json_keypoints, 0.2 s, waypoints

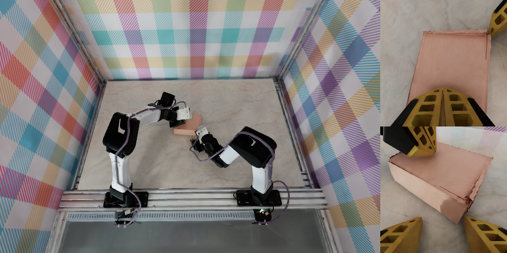R 319 -36 18, 76 42 -50, 49 -87 1, 51. L 406 37 54, 22 -59 -78, -97 -6 -23, 0. Camera -162 0 963, 50 0 -86, -1 -100 -1
{"right": {"points": [228.2, -86.2, 78.0, 301.4, -4.7, 17.4, 336.3, -66.8, 17.8]}, "left": {"points": [379.0, 107.8, 147.7, 396.1, 36.8, 52.0, 415.5, 38.1, 56.6]}}

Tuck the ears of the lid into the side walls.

{"right": {"points": [228.8, -83.7, 77.2, 301.8, -2.5, 15.9, 336.6, -64.7, 16.4]}, "left": {"points": [378.9, 107.7, 147.8, 395.9, 36.7, 52.0, 415.3, 38.0, 56.6]}}
